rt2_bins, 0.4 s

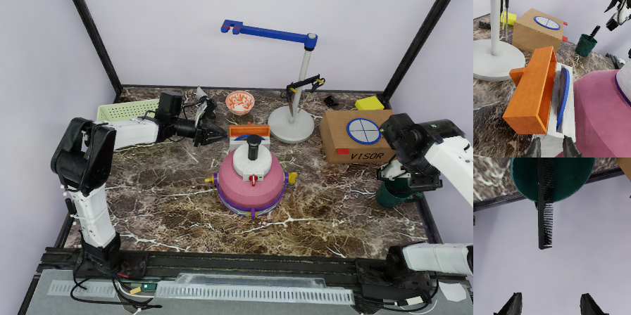R 209 -465 208, 15 -67 -73, 96 -7 26, 50. L 372 98 153, 6 -95 -30, -92 -16 35, 18. Camera -198 36 863, 56 2 -83, 4 -100 0

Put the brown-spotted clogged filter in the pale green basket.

0 128 128 128 128 128 128 116 126 122 128 140 97 116 206
